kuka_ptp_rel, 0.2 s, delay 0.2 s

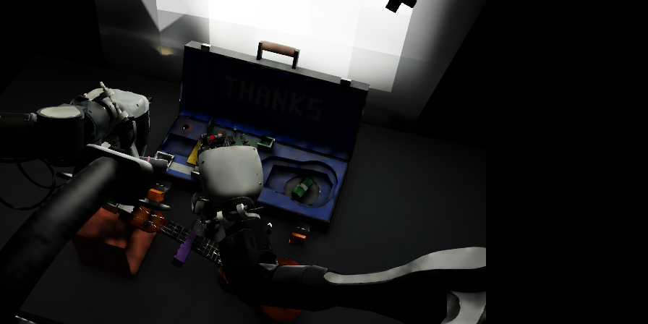R joints -38 -81 48 28 69 -102, 413 51 151, 16 89 -43, 79 16 60, 40, tips -48 -104 67, -48 -38 72, -30 -74 2, -42 -74 -12, -52 -71 -29. L joints 21 -48 37 67 63 -26, 402 160 167, -2 -32 -95, 96 25 -10, 17, tips 12 -90 76, 12 -47 77, 18 -73 14, 36 -72 6, 55 -70 -2. Camera -148 -204 938, 60 20 -77, 31 -95 0

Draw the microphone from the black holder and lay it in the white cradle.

R: PTP_REL {A1 1.62, A2 1.89, A3 -0.13, A4 1.70, A5 -4.61, A6 3.18}
R: GRIP(46.8)
L: PTP_REL {A1 3.96, A2 -2.90, A3 5.94, A4 4.38, A5 -7.26, A6 -4.86}
L: GRIP(0.0)
